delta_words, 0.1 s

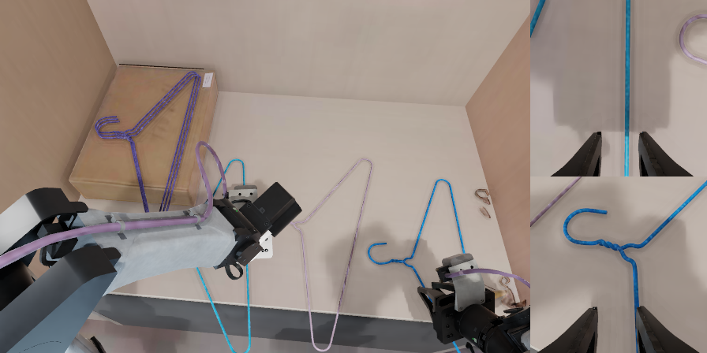R 302 659 159, -26 70 66, 95 7 30, 24. L -44 654 259, -5 91 40, 100 3 7, 24. Camera 705, 0 85 52, 100 0 0

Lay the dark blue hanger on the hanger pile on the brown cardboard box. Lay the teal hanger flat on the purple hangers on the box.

R right 10 down 15 away 4 tipaway 1 tipright 3 close 1 L right 2 down 18 away 2 tipaway 1 tipright 1 close 1
